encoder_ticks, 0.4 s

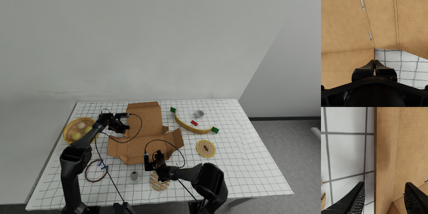R joints 56 96 -40 -71 31 23, 270 -83 37, 61 5 -79, 78 8 61, 43. L joints -14 118 -97 -13 58 -1, 455 154 81, 20 -24 -95, 13 97 -22, 2. Camera -94 -61 910, 68 -4 -73, -4 -100 2
2680,3143,1597,1243,2401,2310,43,1884,3395,942,1899,2712,2034,2

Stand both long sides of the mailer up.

2624,3150,1540,1351,2381,2149,22,1884,3395,943,1899,2711,2036,0
